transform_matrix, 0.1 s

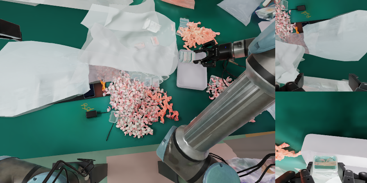R 553 -339 39, 20 78 -60, -98 17 -11, 54. L 373 313 432, 48 1 -88, -1 100 1, 88. Camera 90 11 771, 36 -5 -93, -5 -100 4
right matrix: -0.019 -0.980 0.199 0.553 -0.605 0.170 0.778 -0.339 -0.796 -0.106 -0.596 0.039; gripper: 0.054
left matrix: -0.878 -0.010 0.478 0.373 -0.004 1.000 0.013 0.313 -0.478 0.010 -0.878 0.432; gripper: 0.088

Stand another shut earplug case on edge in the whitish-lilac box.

right matrix: -0.020 -0.980 0.197 0.554 -0.604 0.169 0.779 -0.337 -0.797 -0.104 -0.596 0.038; gripper: 0.013
